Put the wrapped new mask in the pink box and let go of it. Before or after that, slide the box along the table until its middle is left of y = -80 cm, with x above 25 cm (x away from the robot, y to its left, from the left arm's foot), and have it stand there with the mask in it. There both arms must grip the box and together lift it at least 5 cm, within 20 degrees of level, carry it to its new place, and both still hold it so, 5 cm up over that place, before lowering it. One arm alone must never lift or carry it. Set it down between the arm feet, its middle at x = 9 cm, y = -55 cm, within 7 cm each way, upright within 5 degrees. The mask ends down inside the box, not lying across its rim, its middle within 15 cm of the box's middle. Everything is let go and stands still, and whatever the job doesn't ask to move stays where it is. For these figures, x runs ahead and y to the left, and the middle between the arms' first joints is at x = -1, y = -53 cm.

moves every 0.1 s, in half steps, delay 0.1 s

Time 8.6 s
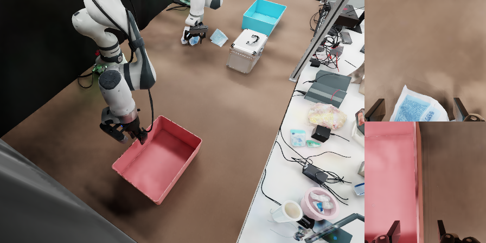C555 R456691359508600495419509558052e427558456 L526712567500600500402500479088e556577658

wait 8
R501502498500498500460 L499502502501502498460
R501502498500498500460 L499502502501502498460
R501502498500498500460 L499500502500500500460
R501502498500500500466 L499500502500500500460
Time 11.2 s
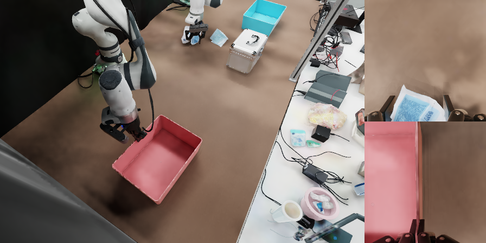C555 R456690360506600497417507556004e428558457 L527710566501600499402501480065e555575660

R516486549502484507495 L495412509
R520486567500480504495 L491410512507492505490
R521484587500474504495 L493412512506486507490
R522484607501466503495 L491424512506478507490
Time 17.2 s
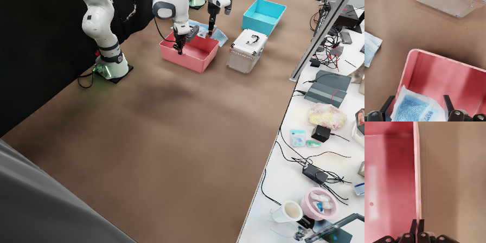C555 R502689511501600504450504413004e414545498 L549672541499600502482501402065e553576658

R513506511504504495496 L500500496
R514504509 L500500496
R512500509 L500500496
R512498509 L500500496
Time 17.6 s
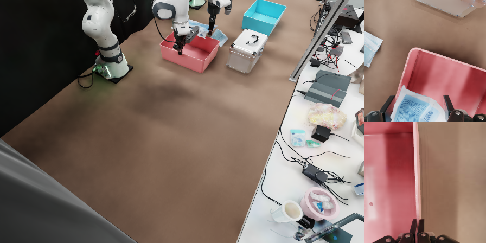C555 R502690512501600505449505414004e415545498 L549672541499600502482501402065e553576658

R512498509 L500500496
R512498509 L500500496
R509498505
R504498501
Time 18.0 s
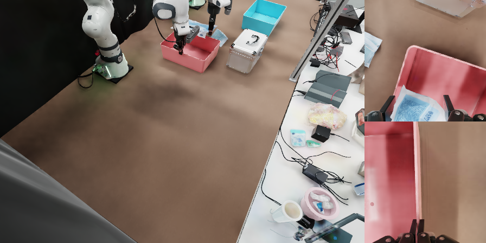C555 R503690512503600505449506414004e416545498 L549672541499600501482501402065e553576658

hold
hold
hold
R500504500500500500535 L496528488
R500508500500500500535 L492554476
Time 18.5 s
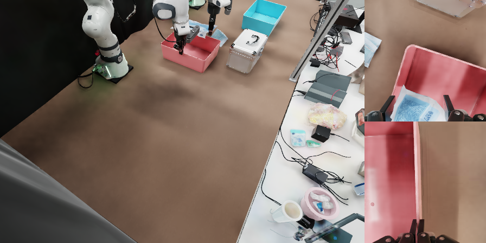C555 R503690513503600506449506414004e416545498 L549672541499600501482501402065e553577657

R500512500500500500535 L488580463
R496518499502500501522 L483598453502498501490
R494522498502500501510 L485608449
R493524497 L486608448500498496490
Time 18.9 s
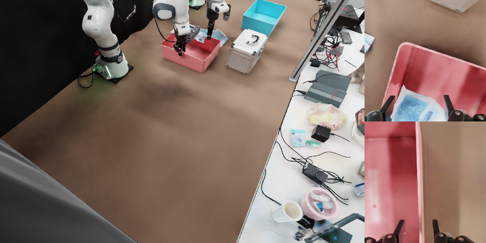C555 R504690513505600506449508415039e416545498 L547681539497600502482501402065e553581654

R491524496 L490596452498498493490
R489522496 L492592454497498490490
R487522495 L495592456496498488490
R487520495 L498584459496498488490
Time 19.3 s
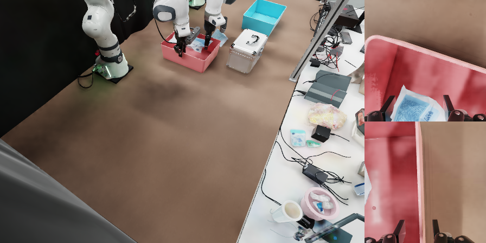C555 R505692513505600507448508415039e418546498 L544694536496600502482501402065e552589649

R487520495501498503500 L503572465496498488490
R487522495 L506560468496498488490
R487520495 L509552471496498488490
R487516495 L509546476496498488490
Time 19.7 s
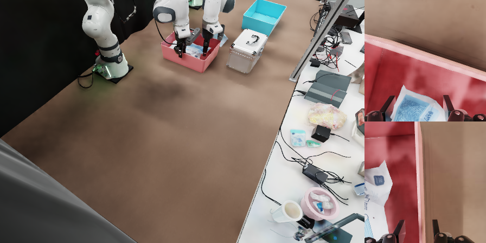C555 R505693513505600507448509415039e420546498 L543705533497600501482500402065e551596646

R487514495 L508534478496498488490
R487510495 L508524479498498489490
R487508495 L507516481498498489490
R487508495 L509510482498500489490
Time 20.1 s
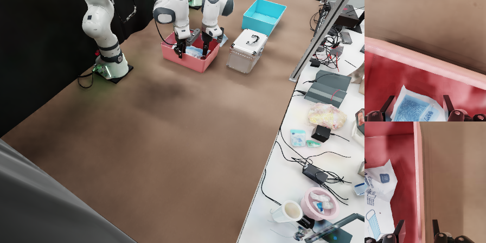C555 R505694513505600507448509415039e421546498 L543709532498600500482499402065e550599645

R489508496 L508510484500500489523
R491506496 L510510485500500489523
R494504498 L505510487499498491523
L503508493500498496517
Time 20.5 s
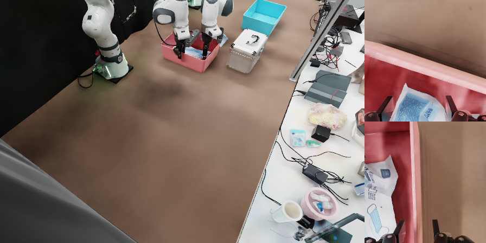C555 R503695513504600507449508415039e421546498 L544710531501600498482499402077e550600644

L503504499
L504500501
L505496504
L503496503
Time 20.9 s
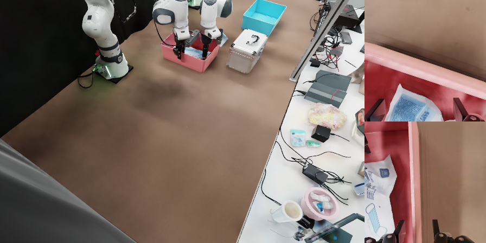C555 R503695513504600507449508414039e421546498 L544711529503600498483499402087e549602644

L500496504
L500498504
L500498504
L500498504
L500474504
L500452504
L500422504502502501500
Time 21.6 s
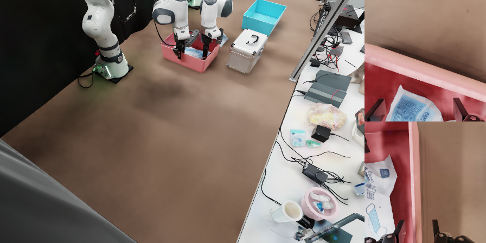C555 R503695513504600507449508414039e421546498 L544711529503600498483499401087e549602644

L498400506501506503500
L495406507501506503500
L491406512499514504465
L488408519498520506465
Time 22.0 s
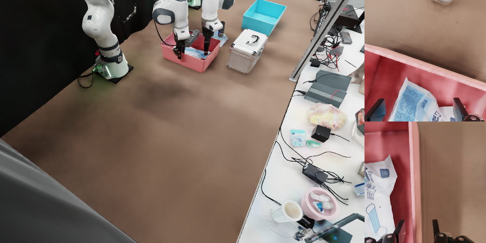C555 R503695513504600507449508414039e421546498 L545698529505600498482499402087e549596646

L488410527497524507466
L483428558499526508483
L476444585499526508500
L469462604499526508500
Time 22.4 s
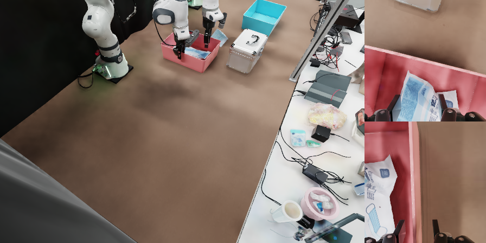C555 R503695513504600507449508414039e421546498 L544685530504600496473497404052e549588649

L464478617496528509500
L464488625496528509500
L464494630496526511500
L466502630496524511500
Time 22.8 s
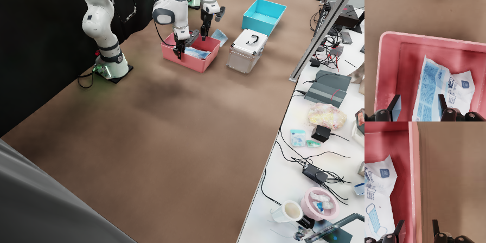C555 R503695513504600507449508414039e421546498 L541682540502600495463496407052e552577657

L467508627496522511500
L470510619496520509500
L475526589497514507500
L482534559495508507500
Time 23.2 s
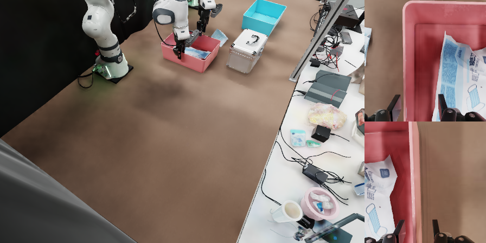C555 R503695513504600507449508414039e421546498 L537684556499600495452495412052e552566667

L485538535495504507500
L488538519495504507500
L494530511495502507500
L497526503496502505500
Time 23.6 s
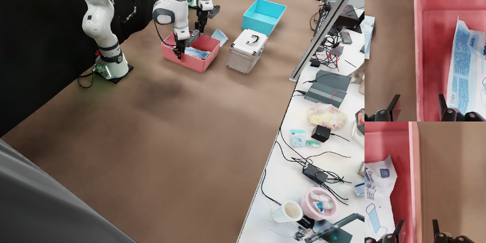C555 R503695513504600507449508414039e421546498 L535689562498600495450494413052e552564669

L496526499496502505500
L497526497496502505500
L495528496494502504500
L495528496495502502500
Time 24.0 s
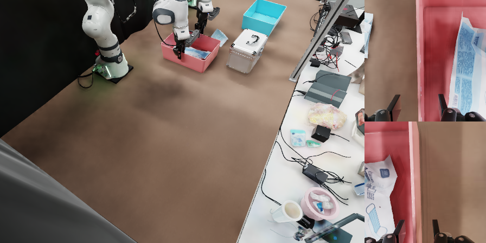C555 R503695513504600507449508414039e421546498 L535692563497600495451494413052e553565668

L497526497495502502500
L497520497
L497514497
L497510497
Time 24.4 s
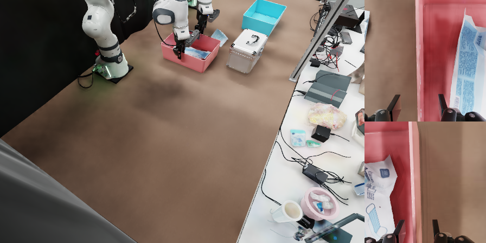C555 R503695513504600507449508414039e421546498 L535694563496600495451494413052e553566667

L498506495
L498506495
L498506495
L498506499
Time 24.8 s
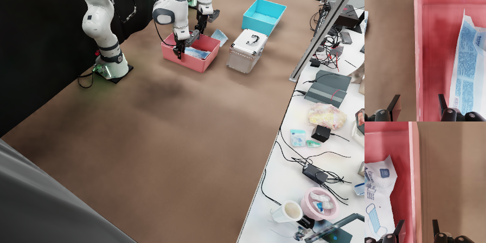C555 R503695513504600507449508414039e421546498 L535695562496600494451493413052e553567667

L499506502
hold
hold
hold
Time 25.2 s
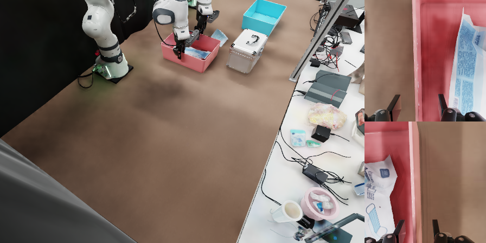C555 R503695513504600507449508414039e421546498 L534696562496600493450491414052e553567666

hold
hold
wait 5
R500500500501500498460 L500496500500500500460
R500500500501500498460 L500496500500500500460
